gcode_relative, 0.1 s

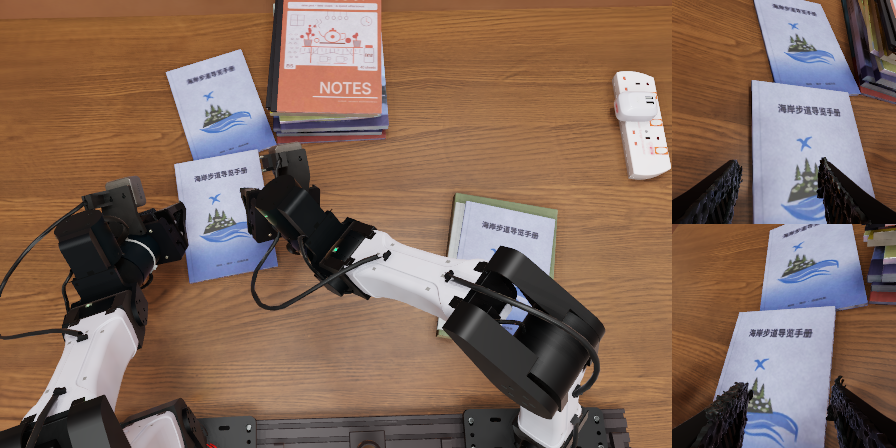R 357 139 99, 64 51 -58, 34 -86 -38, 43. L 330 283 92, 79 -17 -59, 6 -93 36, 43. Camera 32 35 897, 32 -1 -95, -3 -100 0

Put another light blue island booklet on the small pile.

T1 G91 G1 X0.0 Y0.0 Z0.0 A0.1 B0.0 C-0.2 S42.9
T2 G91 G1 X0.0 Y0.0 Z0.0 A0.0 B0.0 C0.0 S43.1
